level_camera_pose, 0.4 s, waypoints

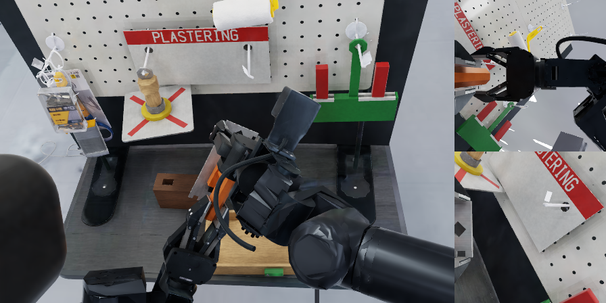R -51 572 507, -20 41 89, 81 58 -8, 60. L -99 630 408, 52 -64 57, 81 59 -8, 25. Camera 883, -9 76 64, 99 12 0
R487643377480541589581558492060 L475657352552436557581559492025

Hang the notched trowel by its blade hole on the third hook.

R487643377480541589581558492047 L474659351552436557581559493038
